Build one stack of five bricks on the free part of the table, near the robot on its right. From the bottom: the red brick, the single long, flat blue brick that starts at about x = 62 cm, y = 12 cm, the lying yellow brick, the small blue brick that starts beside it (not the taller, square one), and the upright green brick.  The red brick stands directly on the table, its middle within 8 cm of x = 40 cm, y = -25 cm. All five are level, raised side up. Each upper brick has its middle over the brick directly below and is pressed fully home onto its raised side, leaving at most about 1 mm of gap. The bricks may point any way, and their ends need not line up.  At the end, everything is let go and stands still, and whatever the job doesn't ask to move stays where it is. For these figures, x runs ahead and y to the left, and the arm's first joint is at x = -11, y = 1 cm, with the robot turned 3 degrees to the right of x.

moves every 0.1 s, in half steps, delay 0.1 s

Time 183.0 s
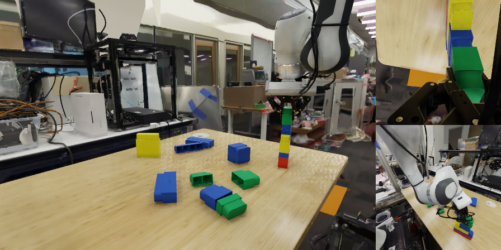C513 R593538446522588541412501547032e586400345

R500510498
R500504500
hold
hold
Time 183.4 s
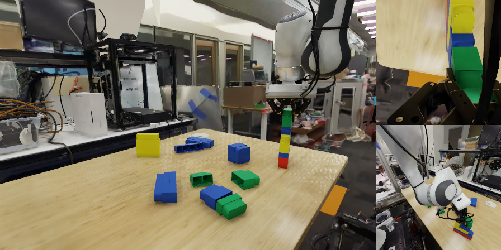C513 R593539446523588541411501546032e585401345

hold
R502504500
R502510502
R502520498
R504528494
R506534490496502498490
R509536484494502498490
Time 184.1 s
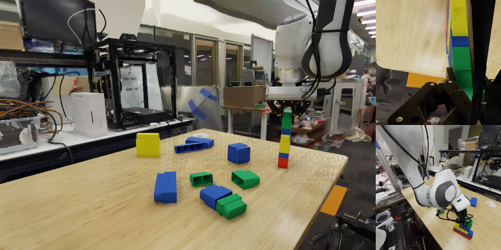C513 R593541445522588541411501546032e584402346

R511540480494502496490
R513546475492502496490
R515552471492502494490
R518560465490502494490
R518560465490502494490
R518560465490502494490
R513544475492502496490
R509530486494502496490
R506516494498502498490
R504502504500500500490
R504502502
R504502502
R504502502
R504502502
R504502502
R504502502
R504502502
R504502502
R504502502500500500540
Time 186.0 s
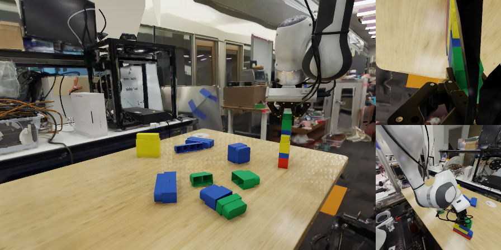C513 R593542445522588541411500546032e583403347

R504502502500500500540
R502502502500500500540
R500500502500500500540
R498498502500500500539
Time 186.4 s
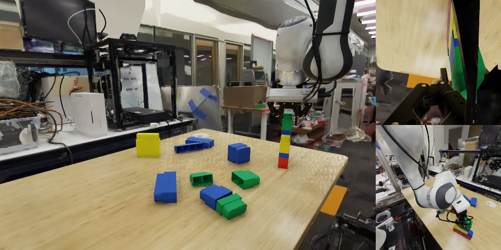C513 R593542445522588541412501547057e583403347

R496498502500500500530
R498496502500500500522
R498496504500500500513
R500496502500500500505
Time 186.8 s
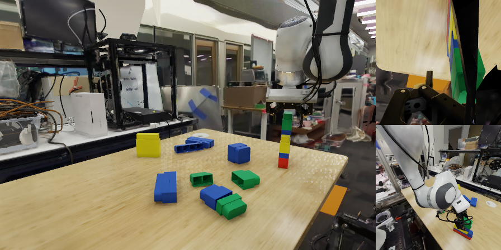C513 R593542445522588541411500546085e583403347

hold
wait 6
R500490496
R498480494
R494456490
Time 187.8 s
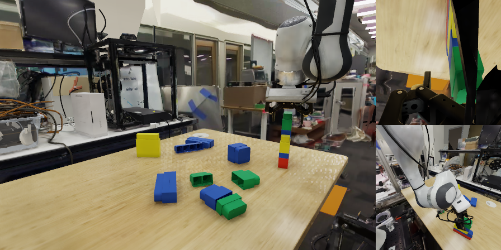C513 R593542446522588542411500546087e584402347

R495436484
R493420476
R491416468
R494424462
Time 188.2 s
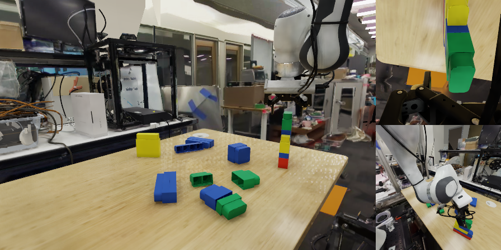C513 R591532447523588542412500547087e589397342

R494432460
R498446462
R498456464
R499470468
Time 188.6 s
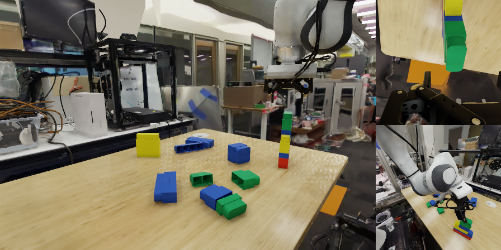C513 R590524445522588542412500547087e596392336

R499478472
R499488476
R501496478
R501502480
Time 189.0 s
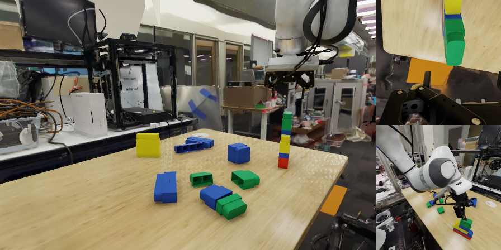C513 R590520443522588542412500547087e601390333

R503504482
R503504482
R501504484
R501502486
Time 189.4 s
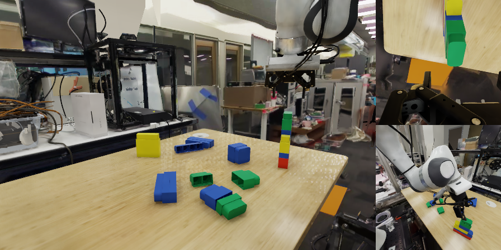C513 R590520442522588542411500546087e601389333

R498502490
R500500496
hold
hold
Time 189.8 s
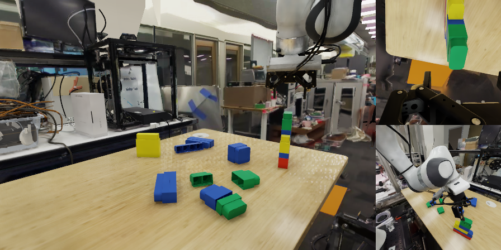C513 R590520441522588541411501546087e602389332

hold
hold
hold
hold
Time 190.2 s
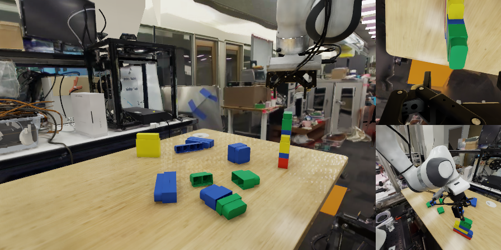C513 R590520441522588541411500547087e602389332

hold
hold
hold
hold
